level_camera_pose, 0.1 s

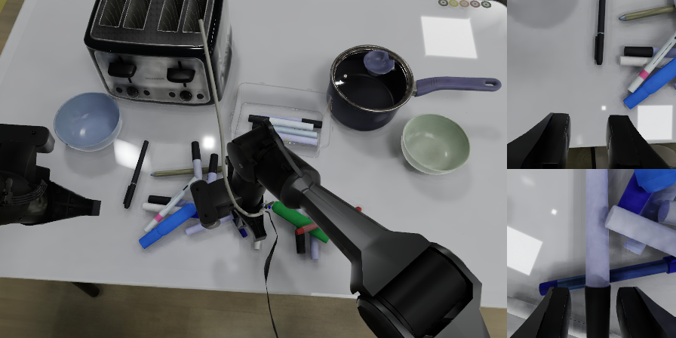R -28 656 218, -15 99 -7, -34 1 94, 29. L -272 509 182, 5 95 31, 99 0 -13, 22. Camera 692, 0 91 42, 100 0 0
R493664304485599493466501594029 L432627296505595531599500487022

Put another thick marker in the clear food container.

R493667305486599494466501594030 L432627296505595531599500486023
